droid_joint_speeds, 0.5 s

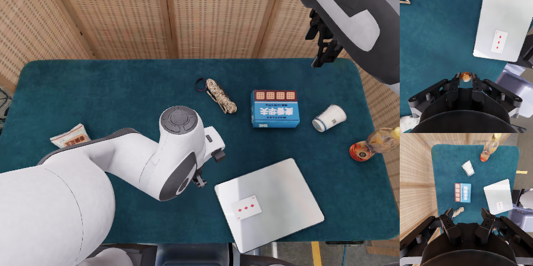R joints -22 0 22 -106 0 105 40, 560 -243 391, 0 0 -100, -99 -10 0, 74. L joints -23 -9 -13 -159 -14 147 -13, 297 25 126, -9 -5 -99, -83 -56 10, 28. Camera 133 -20 868, 37 5 -93, 9 -100 -2

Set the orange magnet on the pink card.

[0.00, 0.00, 0.00, 0.00, 0.00, 0.00, 0.00, 0.12, -0.12, 0.13, -0.15, 0.14, -0.06, 0.00, -0.24, 0.80]
